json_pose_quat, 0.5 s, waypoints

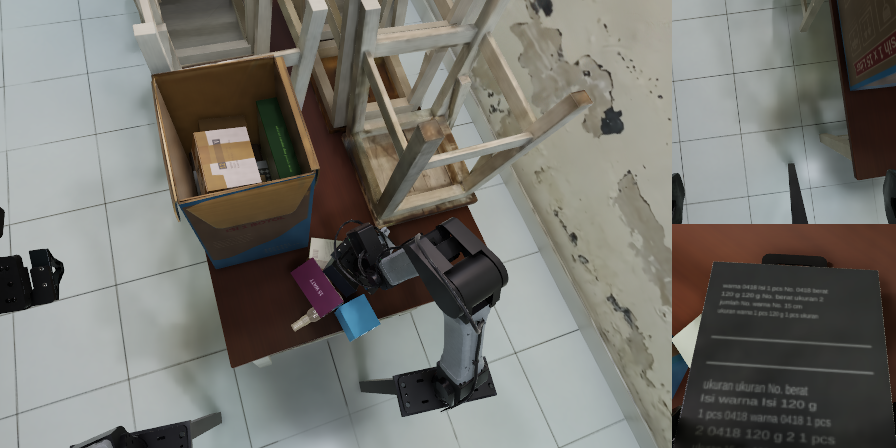R 323 -194 88, 35 12 -93, -71 -62 -35, 98. L 274 353 504, 46 1 -89, 1 -100 0, 98. Camera 61 13 1082, 35 -17 -92, -19 -97 11
{"right": {"position": [0.323, -0.194, 0.088], "rotation": [0.131, -0.888, 0.418, -0.138], "gripper": 0.098}, "left": {"position": [0.274, 0.353, 0.504], "rotation": [0.002, -0.972, -0.004, -0.234], "gripper": 0.098}}

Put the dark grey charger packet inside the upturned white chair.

{"right": {"position": [0.320, -0.196, 0.076], "rotation": [0.122, -0.888, 0.418, -0.147]}}
